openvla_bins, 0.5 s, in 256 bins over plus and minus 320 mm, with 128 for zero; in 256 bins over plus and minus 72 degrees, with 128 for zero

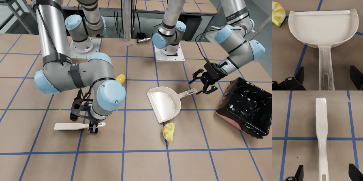R -213 148 546, -47 45 76, -3 -87 50, 77. L 345 -13 685, -53 55 65, -30 -83 46, 78. Camera 705, 6 -50 -86

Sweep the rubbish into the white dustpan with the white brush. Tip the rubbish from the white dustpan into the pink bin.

120 136 141 128 128 128 189 119 137 140 128 128 128 197
